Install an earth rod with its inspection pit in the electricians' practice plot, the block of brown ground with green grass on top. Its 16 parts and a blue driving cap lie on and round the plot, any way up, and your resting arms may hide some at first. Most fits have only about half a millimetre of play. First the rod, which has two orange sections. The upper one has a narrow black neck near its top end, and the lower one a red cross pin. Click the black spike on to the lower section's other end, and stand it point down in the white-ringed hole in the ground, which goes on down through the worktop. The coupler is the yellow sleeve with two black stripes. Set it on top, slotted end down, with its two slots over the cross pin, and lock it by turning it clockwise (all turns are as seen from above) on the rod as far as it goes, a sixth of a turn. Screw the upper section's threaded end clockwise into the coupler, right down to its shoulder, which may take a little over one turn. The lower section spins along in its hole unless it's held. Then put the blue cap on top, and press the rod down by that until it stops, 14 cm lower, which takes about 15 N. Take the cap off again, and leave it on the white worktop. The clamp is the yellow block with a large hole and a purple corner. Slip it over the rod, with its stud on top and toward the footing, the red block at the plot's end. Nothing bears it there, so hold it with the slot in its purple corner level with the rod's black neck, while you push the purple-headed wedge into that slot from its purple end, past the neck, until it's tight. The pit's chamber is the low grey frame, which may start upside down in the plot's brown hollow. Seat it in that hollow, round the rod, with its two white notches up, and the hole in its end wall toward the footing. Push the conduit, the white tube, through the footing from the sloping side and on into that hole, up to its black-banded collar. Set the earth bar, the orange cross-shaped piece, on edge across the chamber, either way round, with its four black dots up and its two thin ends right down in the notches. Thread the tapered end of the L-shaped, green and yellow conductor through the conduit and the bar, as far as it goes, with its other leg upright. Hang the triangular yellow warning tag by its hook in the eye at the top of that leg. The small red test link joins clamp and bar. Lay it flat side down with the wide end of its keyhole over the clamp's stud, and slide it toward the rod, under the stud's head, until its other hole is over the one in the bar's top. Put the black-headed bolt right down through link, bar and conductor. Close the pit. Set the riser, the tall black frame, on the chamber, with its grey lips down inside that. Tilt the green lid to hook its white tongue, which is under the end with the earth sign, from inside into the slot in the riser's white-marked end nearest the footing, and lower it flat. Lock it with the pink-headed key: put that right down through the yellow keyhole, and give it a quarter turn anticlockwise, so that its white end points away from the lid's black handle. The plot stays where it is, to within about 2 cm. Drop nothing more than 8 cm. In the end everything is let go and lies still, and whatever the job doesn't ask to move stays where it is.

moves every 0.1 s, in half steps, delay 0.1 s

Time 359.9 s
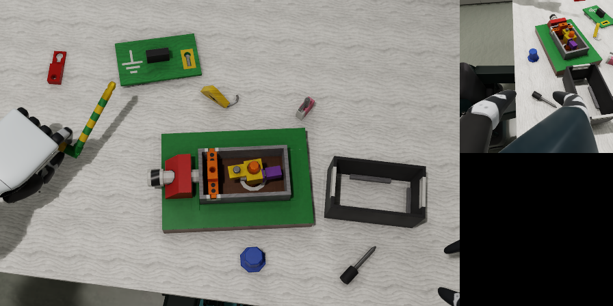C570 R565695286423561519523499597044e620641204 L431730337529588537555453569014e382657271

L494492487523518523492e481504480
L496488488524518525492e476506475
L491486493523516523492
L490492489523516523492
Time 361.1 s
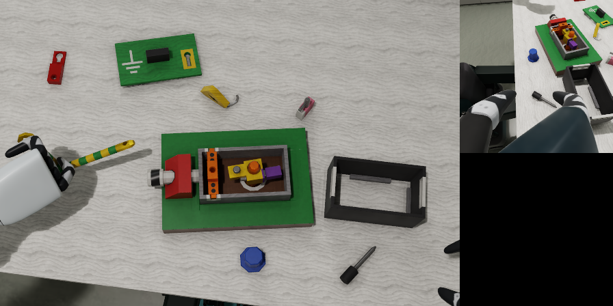C570 R565695286423561519523499597044e620641204 L428727331502571571594475522014e372661260

L494494489524514525492
L496494488524512525492
L494496489524512525492
L499498490521512523492e487516478
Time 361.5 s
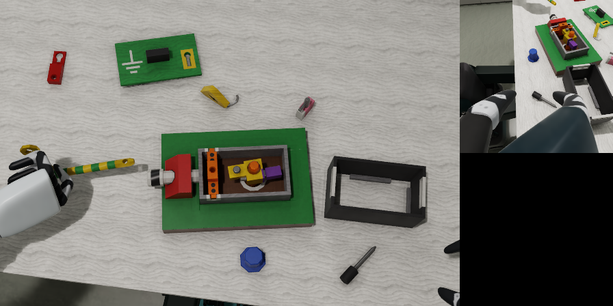C570 R565695286423561519523499597045e620641204 L427727329497558581599491510014e370662257

L499500492521510521492e487520478
L503508494512504511492
L507516495
L512514498
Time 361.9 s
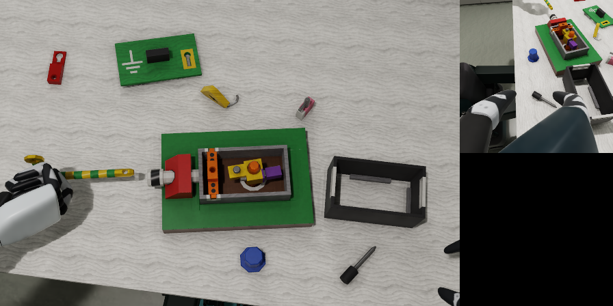C570 R565695286423561519523499597045e620641204 L427727327494548587600502506014e368665254

L516512500e497530492
L514510498e494534489
L512512496
L511516494
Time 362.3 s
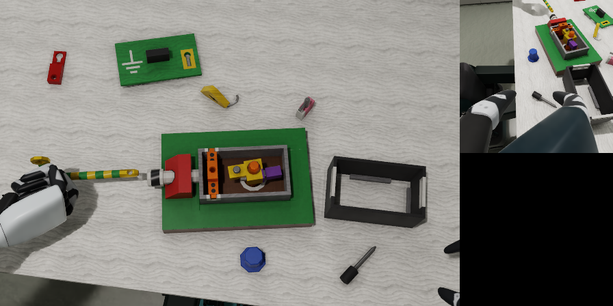C570 R565695286423561519523499597045e620641204 L428729328494548588600502506015e368669253

L510508499
L506500501e497516492
L504496501e495514491
hold
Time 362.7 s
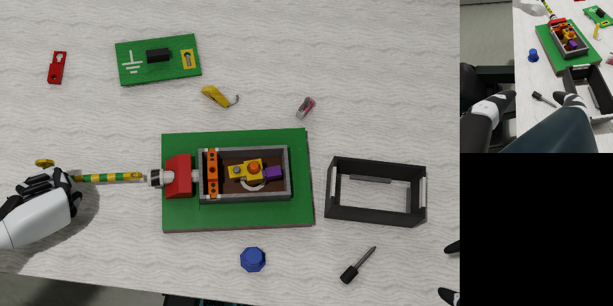C570 R565695286423561519523499597045e620641204 L429731328494548587600502506015e368671253

L503502496
L504498497
L504498499
hold
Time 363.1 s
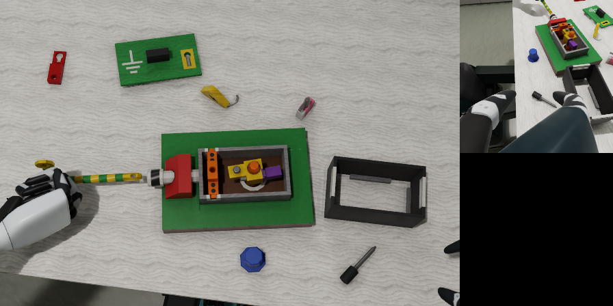C570 R565695286423561519523499597045e620641204 L429731327494548587600502506015e367672252

hold
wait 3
L504500497
L508502497
L510502497498502500492
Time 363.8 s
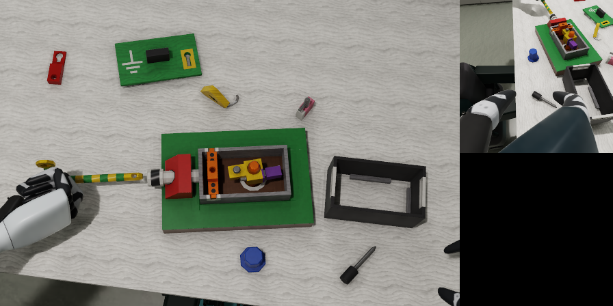C570 R565695286423561519523499597045e620641204 L430731327495548588600502505015e367672252

L508502499
L504500499e497512492
Le497512490
hold
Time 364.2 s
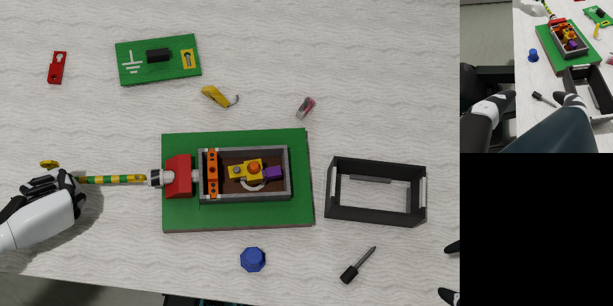C570 R565695286423561519523499597045e620641204 L431731327495548588600503504015e367673252

L499504496
hold
hold
hold
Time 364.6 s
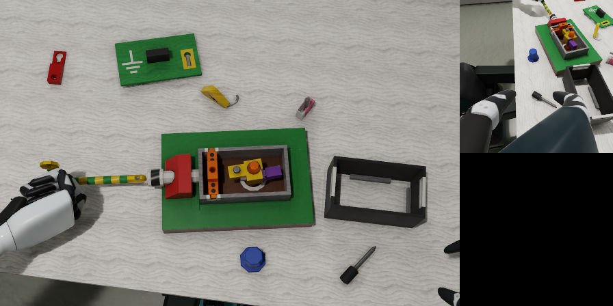C570 R565695286423561519523499597045e620641204 L431731327495549587600502504015e367674252

L502498500498500500491
L504498501
L506496501
L508496503
L510496503
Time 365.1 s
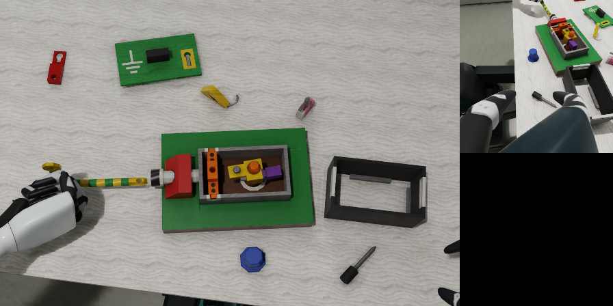C570 R565695286423561519523499597045e620641204 L432732326495550587600503503015e367674252

L511496505e499516496
L517496504e499520496
L520496501
L516502498
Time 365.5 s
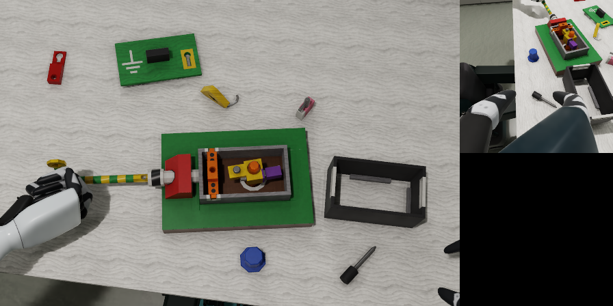C570 R565695286423561519523499597045e620641204 L434731327495549587600503504015e367676252

L516498500
L516498500
L518498500
L518498500
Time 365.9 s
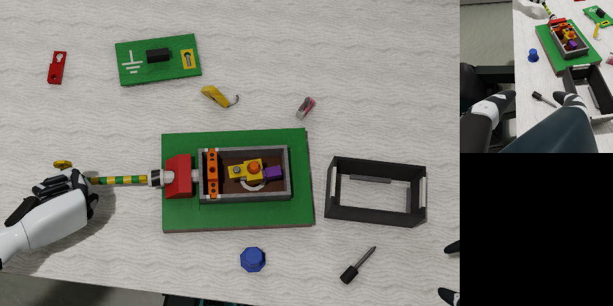C570 R565695286423561519523499597045e620641204 L436731327495550587600503505015e368677253

L520498499
L518498500
L518498500e504514501
L518498502e504516501
